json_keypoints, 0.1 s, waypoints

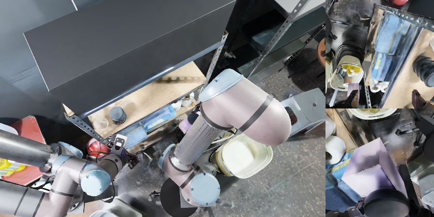R 369 -342 -57, -7 64 -77, -99 -12 0, 72. L 194 -7 146, 53 -24 -82, 69 68 25, 88. Camera 14 -145 1057, 36 -2 -93, -5 -100 0
{"right": {"points": [378.0, -418.3, 35.5, 414.5, -336.6, -56.6, 323.6, -347.6, -56.9]}, "left": {"points": [130.9, 21.8, 244.4, 231.2, 30.1, 159.8, 157.3, -43.4, 133.2]}}

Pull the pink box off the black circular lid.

{"right": {"points": [368.2, -405.9, 48.6, 384.7, -326.4, -43.5, 333.3, -332.6, -43.6]}, "left": {"points": [138.5, 2.7, 231.1, 239.0, 11.0, 146.7, 165.1, -62.5, 120.1]}}
